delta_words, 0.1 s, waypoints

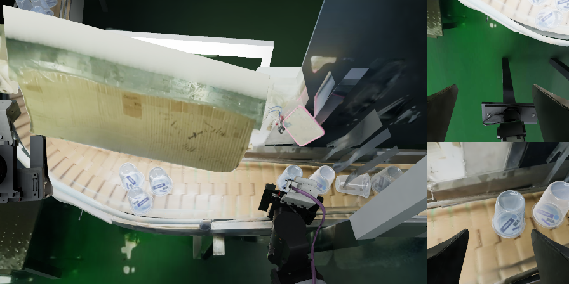R 181 701 287, 25 18 95, 97 1 -26, 72. L -334 500 206, -5 89 46, 100 2 7, 87. Camera 811, 0 86 52, 100 0 0

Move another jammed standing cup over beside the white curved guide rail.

R right 23 up 3 away 57 tipnear 2 ccw 5 tipright 1 open 1 L right 0 tipaway 0
